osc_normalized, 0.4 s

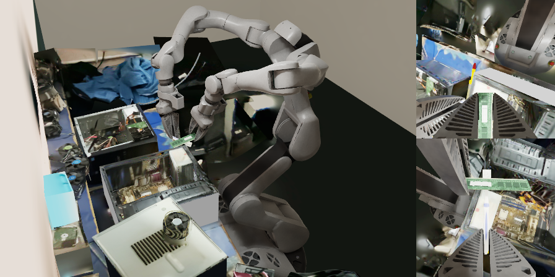R 493 -85 256, -2 20 -98, 93 37 6, 11. L 417 -8 284, 20 -36 -91, -30 86 -41, 29. Camera 880 1490 1343, -27 -78 -56, -94 33 0

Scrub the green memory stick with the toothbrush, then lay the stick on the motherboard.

[0.040, 0.010, 0.005, -0.001, -0.004, 0.001, 0.93, 0.000, 0.000, 0.000, 0.000, 0.000, 0.000, 0.69]
